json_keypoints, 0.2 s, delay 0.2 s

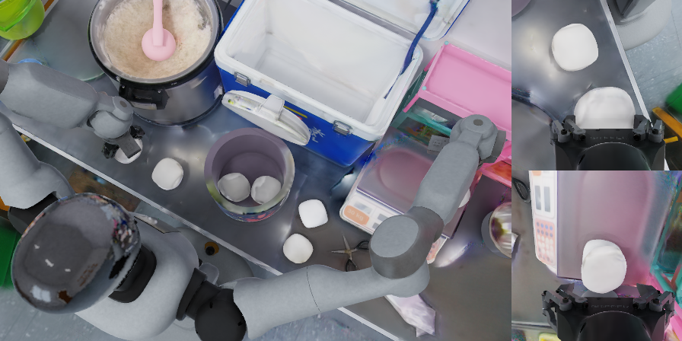R 585 -601 222, 4 -32 -95, 99 11 0, 100. L 242 285 154, -1 15 -99, -92 39 7, 82. Camera 76 -245 1397, 23 12 -97, 48 -88 0
{"right": {"points": [580.2, -563.2, 335.2, 525.1, -608.1, 221.5, 643.9, -594.8, 221.5]}, "left": {"points": [243.9, 266.6, 273.0, 195.4, 304.6, 158.0, 289.6, 265.2, 150.9]}}

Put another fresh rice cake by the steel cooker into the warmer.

{"right": {"points": [580.2, -563.3, 335.2, 524.8, -608.2, 221.5, 644.3, -594.9, 221.6]}, "left": {"points": [270.1, 184.6, 322.3, 240.3, 235.2, 207.2, 316.6, 177.7, 202.0]}}
